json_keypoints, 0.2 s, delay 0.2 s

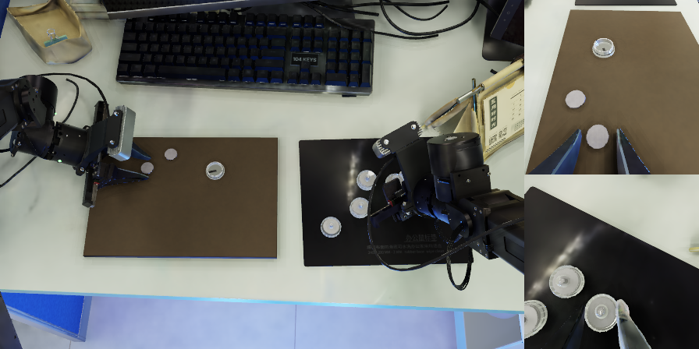R 361 -184 24, 50 30 -81, 51 -86 0, 29. L 384 218 23, 0 -80 -60, -100 -1 2, 32. Camera 23 -9 861, 38 4 -92, 3 -100 -3
{"right": {"points": [300.5, -219.9, 121.7, 348.4, -163.4, 24.2, 373.4, -205.4, 24.4]}, "left": {"points": [383.9, 314.1, 95.5, 357.9, 217.9, 23.7, 409.9, 218.5, 22.9]}}

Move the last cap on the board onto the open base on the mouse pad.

{"right": {"points": [288.4, -227.9, 113.3, 346.5, -170.6, 23.2, 366.1, -203.6, 23.1]}, "left": {"points": [383.7, 314.1, 94.9, 357.0, 218.9, 22.0, 409.4, 219.4, 21.0]}}
